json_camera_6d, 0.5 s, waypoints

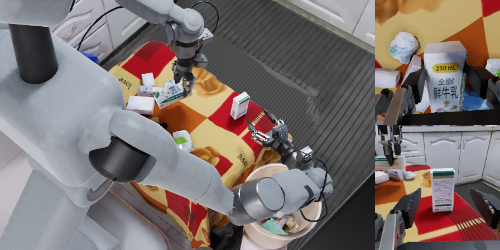R 228 -29 1393, -49 -68 54, 87 -42 26, 72. L -22 -122 1449, -10 56 82, 49 75 -45, 52. Camera 1810, 0 -51 -86
{"right": {"position": [0.228, -0.029, 1.393], "rotation": [-0.051, -0.595, -0.802, 0.868, -0.424, 0.259], "gripper": 0.072}, "left": {"position": [-0.022, -0.122, 1.449], "rotation": [0.868, -0.353, 0.348, 0.486, 0.749, -0.451], "gripper": 0.052}}

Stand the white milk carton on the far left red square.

{"right": {"position": [0.228, -0.029, 1.393], "rotation": [-0.050, -0.595, -0.802, 0.867, -0.424, 0.260], "gripper": 0.072}, "left": {"position": [-0.013, -0.218, 1.470], "rotation": [0.622, -0.779, 0.083, 0.763, 0.579, -0.287], "gripper": 0.048}}
